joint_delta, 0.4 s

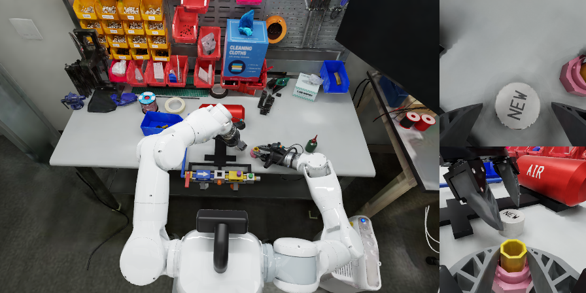R joints 116 41 -115 -81 36 11 54, 544 -146 40, 47 81 -34, 87 -50 0, 23. L joints -27 -90 56 -62 -128 36 -19, 580 -61 29, 27 -32 -91, -76 -65 0, 70. Camera -143 2 1061, 56 2 -83, 5 -100 1

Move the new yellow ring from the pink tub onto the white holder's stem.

R500500499502500498501477 L469516497473497505497501
